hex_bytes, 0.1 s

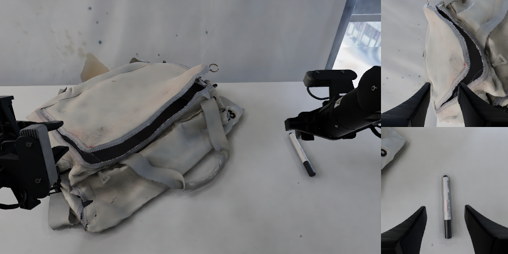R 255 358 423, -2 81 58, 100 0 4, 52. L -222 281 321, 31 34 89, 4 93 -37, 38. Camera 449, -1 63 78, 100 1 0

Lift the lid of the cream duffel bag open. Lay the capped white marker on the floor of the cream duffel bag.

8037FA7FD80080080078D8048238168118288429D5
